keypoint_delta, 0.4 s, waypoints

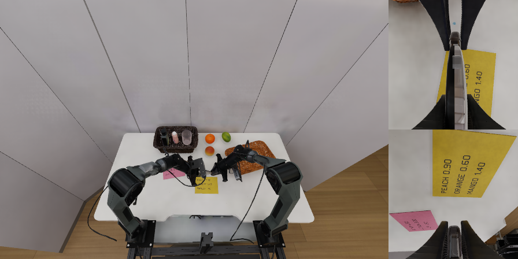R 99 859 393, -57 81 -11, 13 -5 -99, 12. L 20 841 381, 57 82 9, 14 1 -99, 15. Camera 972, -1 77 64, 100 1 0

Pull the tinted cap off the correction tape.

R490496499503499488500501511 L500501500497499514501500484
